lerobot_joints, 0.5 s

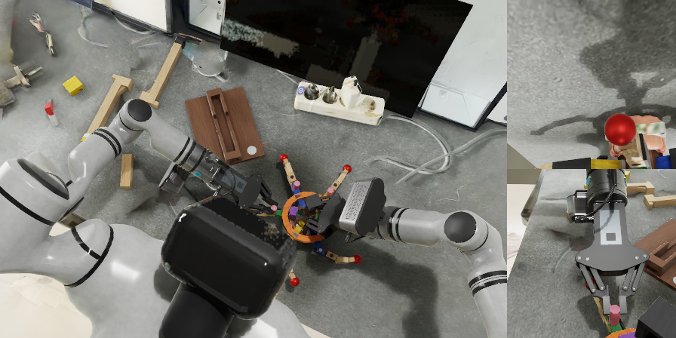R joints 37 90 -128 -73 104 57 -80, 298 -22 104, -5 71 -71, 100 8 0, 26. L joints -12 -109 94 60 -93 -77 -77, 272 57 83, 8 -88 -46, 100 8 1, 11. Camera 2 -65 1013, 32 19 -93, 51 -86 0
{"right_j1.pos": 37.0, "right_j2.pos": 89.8, "right_j3.pos": -127.7, "right_j4.pos": -73.2, "right_j5.pos": 103.9, "right_j6.pos": 56.7, "right_j7.pos": -80.1, "right_grip.pos": 40, "left_j1.pos": -12.0, "left_j2.pos": -109.4, "left_j3.pos": 94.0, "left_j4.pos": 59.8, "left_j5.pos": -93.4, "left_j6.pos": -77.4, "left_j7.pos": -76.5, "left_grip.pos": 17}

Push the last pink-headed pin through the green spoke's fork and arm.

{"right_j1.pos": 37.0, "right_j2.pos": 89.8, "right_j3.pos": -127.7, "right_j4.pos": -73.2, "right_j5.pos": 103.9, "right_j6.pos": 56.7, "right_j7.pos": -80.1, "right_grip.pos": 0, "left_j1.pos": -11.5, "left_j2.pos": -109.3, "left_j3.pos": 94.2, "left_j4.pos": 62.1, "left_j5.pos": -93.1, "left_j6.pos": -77.4, "left_j7.pos": -78.4, "left_grip.pos": 40}
